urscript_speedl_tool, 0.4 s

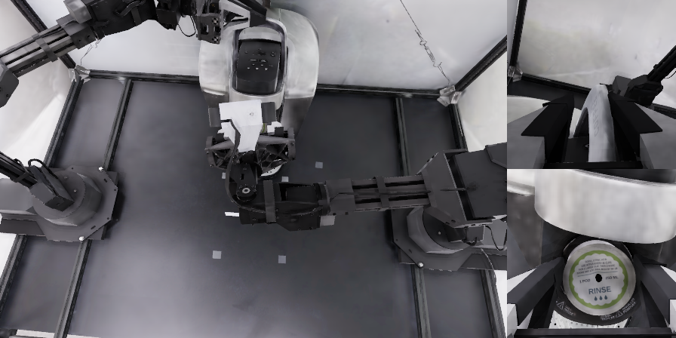R 2 494 278, 2 45 89, 99 -13 5, 49. L 10 385 431, 99 5 -11, -9 -29 -95, 24. Camera 786, 0 93 36, 100 0 0

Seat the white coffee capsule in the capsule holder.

speedl(in_tool([-0.007, 0.001, 0.014, 0.01, -0.11, 0.01]), a=5) # right
rq_move(80) # right
speedl(in_tool([0.000, 0.000, 0.000, 0.00, 0.00, 0.00]), a=5) # left
rq_move(155) # left
